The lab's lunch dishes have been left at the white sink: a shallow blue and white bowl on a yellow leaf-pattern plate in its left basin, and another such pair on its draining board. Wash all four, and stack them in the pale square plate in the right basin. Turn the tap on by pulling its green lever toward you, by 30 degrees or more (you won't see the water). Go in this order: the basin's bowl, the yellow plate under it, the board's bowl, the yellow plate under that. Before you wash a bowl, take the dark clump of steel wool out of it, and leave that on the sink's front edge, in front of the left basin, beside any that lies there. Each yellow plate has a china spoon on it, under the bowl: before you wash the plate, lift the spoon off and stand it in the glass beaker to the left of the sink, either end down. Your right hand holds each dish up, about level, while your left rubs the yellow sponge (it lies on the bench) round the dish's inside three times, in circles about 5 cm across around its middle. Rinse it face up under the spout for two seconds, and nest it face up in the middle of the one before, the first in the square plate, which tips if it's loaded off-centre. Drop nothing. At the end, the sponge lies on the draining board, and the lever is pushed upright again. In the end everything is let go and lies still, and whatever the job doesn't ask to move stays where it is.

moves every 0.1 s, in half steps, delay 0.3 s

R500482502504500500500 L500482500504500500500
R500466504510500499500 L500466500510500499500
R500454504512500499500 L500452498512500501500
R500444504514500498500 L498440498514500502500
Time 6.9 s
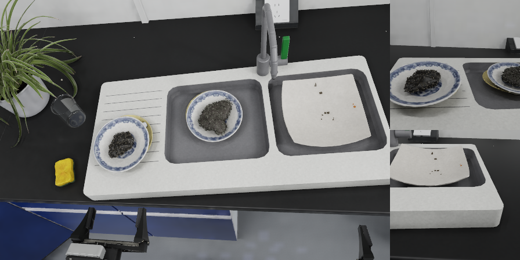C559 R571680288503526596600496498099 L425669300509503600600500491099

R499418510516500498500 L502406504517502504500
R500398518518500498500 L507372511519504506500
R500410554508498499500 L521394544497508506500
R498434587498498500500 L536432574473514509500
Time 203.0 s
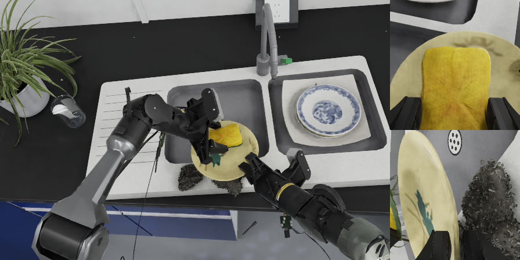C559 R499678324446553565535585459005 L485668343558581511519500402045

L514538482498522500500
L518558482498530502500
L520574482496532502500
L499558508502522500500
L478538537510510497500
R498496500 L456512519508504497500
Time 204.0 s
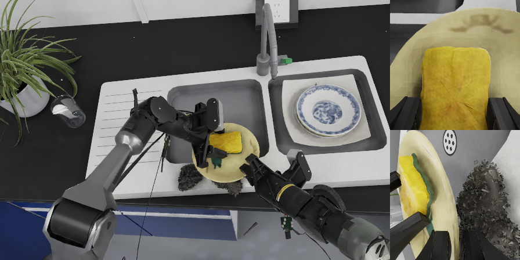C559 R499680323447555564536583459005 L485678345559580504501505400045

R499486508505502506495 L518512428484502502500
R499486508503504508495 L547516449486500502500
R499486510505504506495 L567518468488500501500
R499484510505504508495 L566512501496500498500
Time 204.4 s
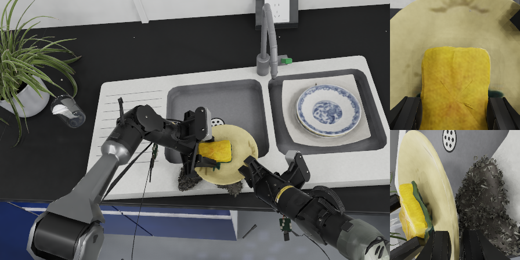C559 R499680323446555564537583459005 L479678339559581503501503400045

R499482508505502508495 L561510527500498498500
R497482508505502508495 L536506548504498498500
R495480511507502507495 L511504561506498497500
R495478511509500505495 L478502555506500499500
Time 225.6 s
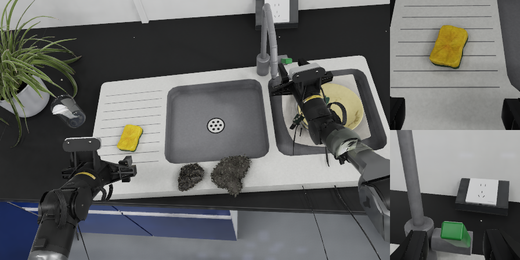C559 R534676399479510597598501521038 L419664329499572569600504498069

R501508506496498498488
R498508504496498498494
R498508504498498496494
R498508504498500496494
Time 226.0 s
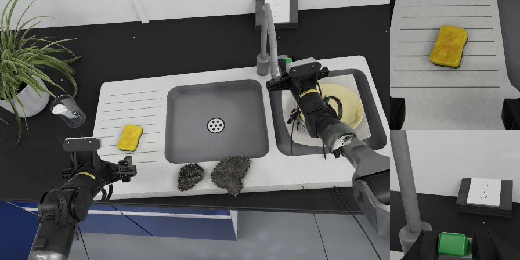C559 R534677403479511597598501521022 L419664329499572569600504498069

R498508504498500496504
R498508504
R502500514492500497500
R503490524485500496500
R504482536477502492500
R505478544473502491500
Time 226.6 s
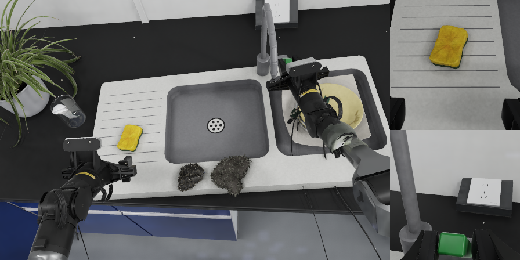C559 R534677403479511597598501521022 L419664329499572569600504498069

R506478550473502491500
R506478552475502493500
R507482545479504494500
R508486539483504496500
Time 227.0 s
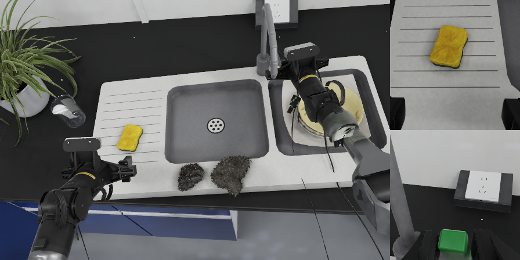C559 R534674408480524595598501521021 L419664329499572569600504498069

R509488523490504499500
R507490509
R507490505
R507488505
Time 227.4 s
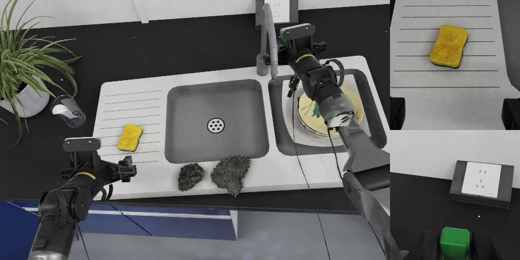C559 R533673416482536591598501519019 L419664329499572569600504498069

R507488505
R507488505
R507488505
R507488505
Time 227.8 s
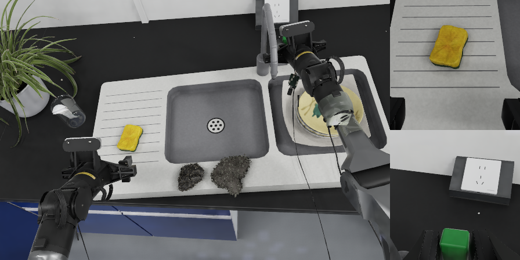C559 R533673416482539590598501519019 L419664329499572569600504498069

R507488505506500499523
R507488505506500499523
R508488503504500498513
R508484501
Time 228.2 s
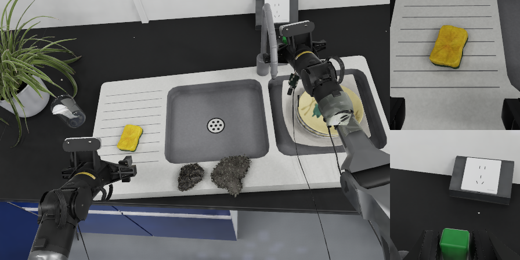C559 R533673416482539590598501519024 L419664329499572569600504498069

R508482501
R508482501
R508486499
R508486499
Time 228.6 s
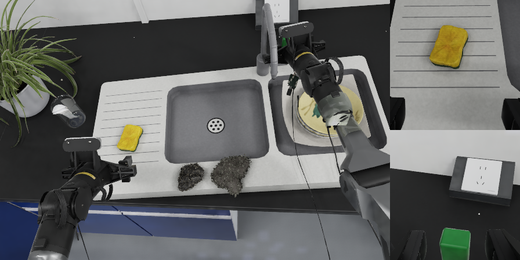C559 R533673417482538591598500520041 L419664329499572569600504498069

R512484485
R515480468504500500500
R526472429504500498500
R537454399506502497500
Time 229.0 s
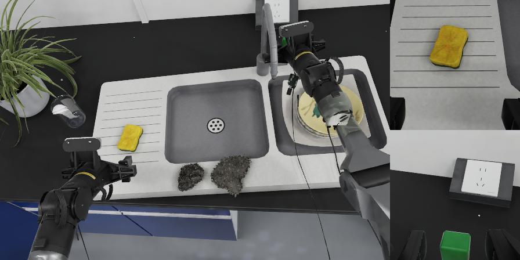C559 R533673417482538591598500520041 L419664329499572569600504498069

R554450371504504498500
R567454360500508500500
R574466355494510499500
R578478354490510497500
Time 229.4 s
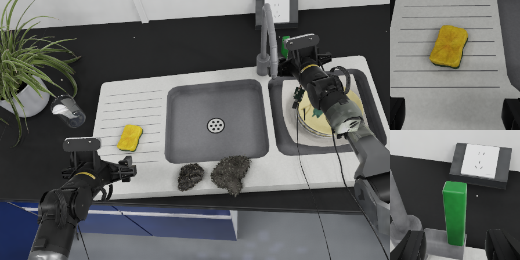C559 R536674404482541589598499520041 L419664329499572569600504498069

R576490353486512498500
R576500351481512496500
R571506359481512496500
R568514366479512496500
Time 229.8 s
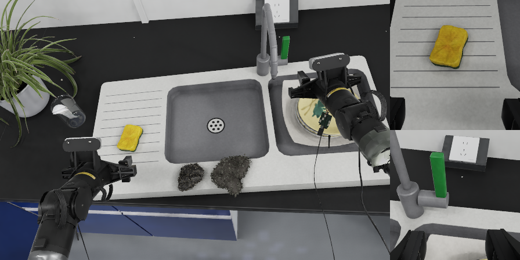C559 R547666379486544589599500516041 L419664329499572569600504498069

R553520401481510496500
R541524431481506496500
R525532467483504496500
R515540486483502496500
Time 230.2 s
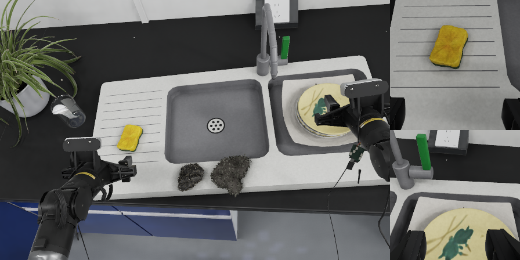C559 R557659355491547588599499511041 L419664329499572569600504498069

R510544499486502498500
R510546501486502498500
R510546501486502498500
R508544503486502498500
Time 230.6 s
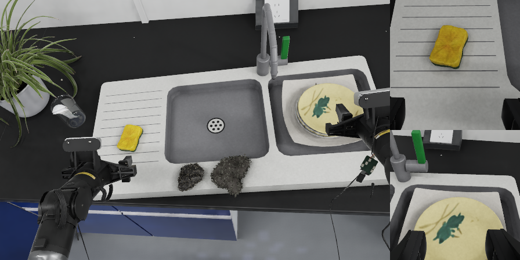C559 R560657349492548587600499509041 L419664329499572569600504498069

R508544503486502498500
R508544503486502498500
R508542503488502497500
R508542503488502497500
R508542503488502497500
R508542503488502497500
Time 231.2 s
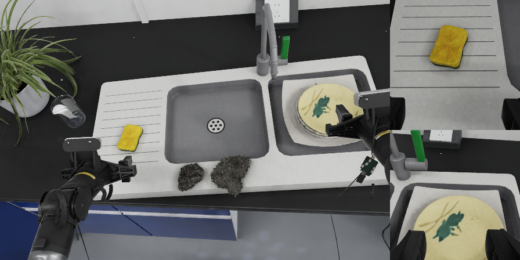C559 R560657348493549587600499509041 L419664329499572569600504498069

R508542503488502499500
R506542503488502499500
R506540503488502497500
R509540505488502497500
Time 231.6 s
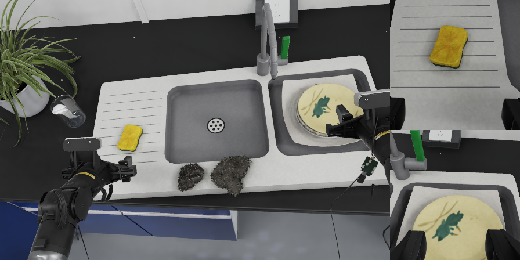C559 R560658348493549587600499509041 L419664329499572569600504498069

R509540505488502497500
R506540503488500497500
R506540503488500497500
R507540505488502497500
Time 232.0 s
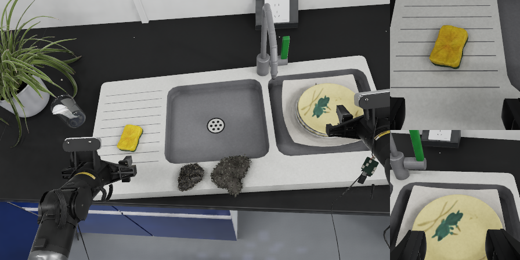C559 R560658348493549587600499508041 L419664329499572569600504498069

R509540505488502499500
R509540505488502499500
R507540505488502497500
R509540505488502497500
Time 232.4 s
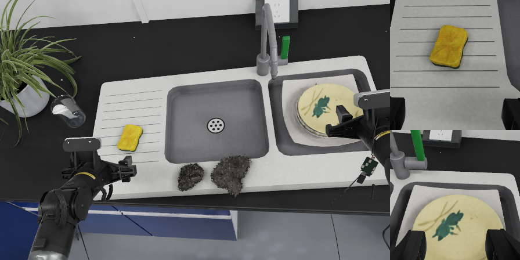C559 R560658348493549587600499509041 L419664329499572569600504498069

R509540505488502499500
R506540503488500497500
R506540503488502497500
R509540505488502497500
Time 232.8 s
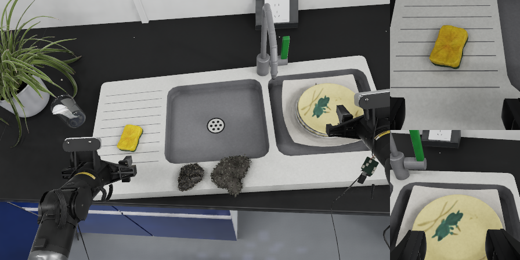C559 R560658348493549587600499509041 L419664329499572569600504498069

R509540505488502499500
R506540503488500497500
R507540505488502497500
R509540505488502499500
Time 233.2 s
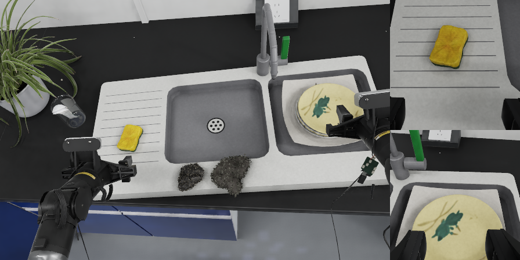C559 R560658348493549587600499509041 L419664329499572569600504498069

R509540505488502499500
R507540505488502497500
R507540505488502497500
R509540505488502497500
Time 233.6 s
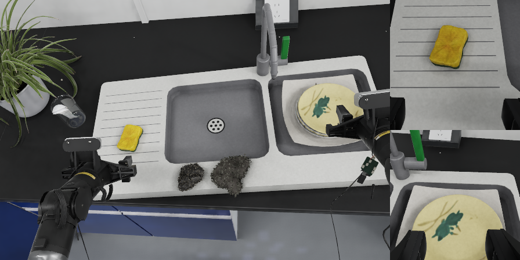C559 R560658348493549587600499509041 L419664329499572569600504498069

R506540503488500497500
R506540503488500497500
R506540503488502497500
R507540505488502499500
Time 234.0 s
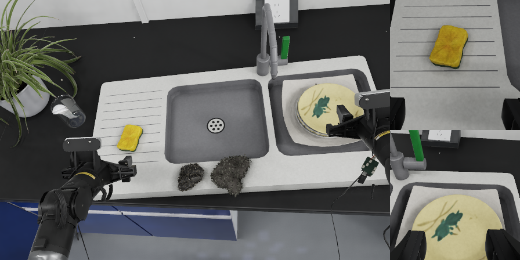C559 R560658348493549587600499509041 L419664329499572569600504498069

R507540505488502499500
R506540503488502497500
R507540505488502497500
R507540505488502499500
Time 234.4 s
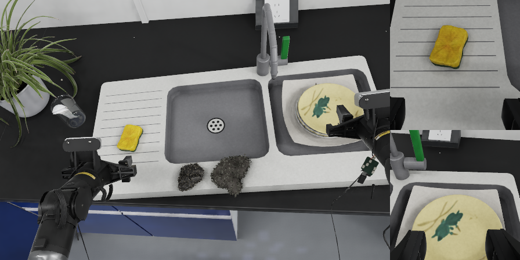C559 R560658348493549587600499509041 L419664329499572569600504498069

R504540504488500497500
R504540504488500497500
R504540504488500497500
R507540505488502499500
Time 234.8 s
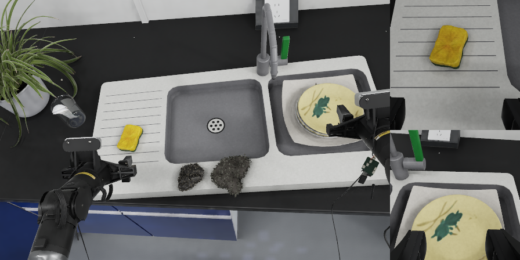C559 R560658348493549587600499508041 L419664329499572569600504498069

R507542505488502499500
R506540503488502499500
R506540503488502499500
R507540505488502499500
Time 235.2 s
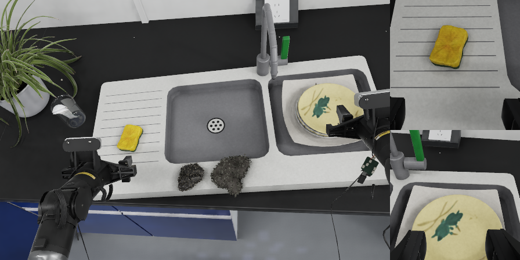C559 R560658348493549587600499509041 L419664329499572569600504498069

R507540505488502499500
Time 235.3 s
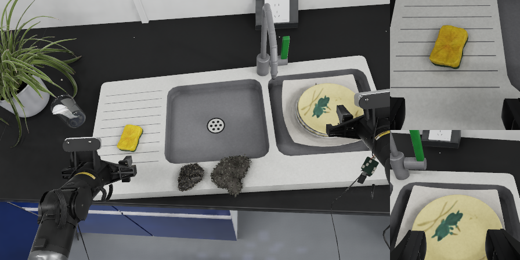C559 R560658348493549587600499509041 L419664329499572569600504498069

done
